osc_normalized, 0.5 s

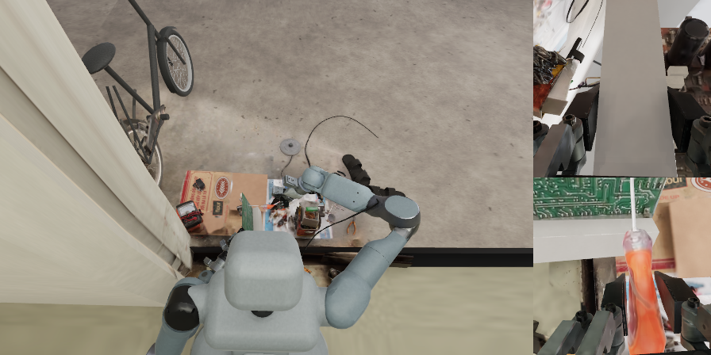R 477 -38 281, -1 52 -85, 100 0 -1, 26. L 394 77 194, 84 -53 1, 25 40 88, 45. Camera -119 9 1451, 54 -1 -84, 2 -100 3

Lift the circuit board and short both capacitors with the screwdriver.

[-0.009, 0.060, -0.024, 0.000, 0.000, 0.000, 1.00, -0.002, -0.004, 0.000, 0.000, 0.001, -0.005, 1.00]
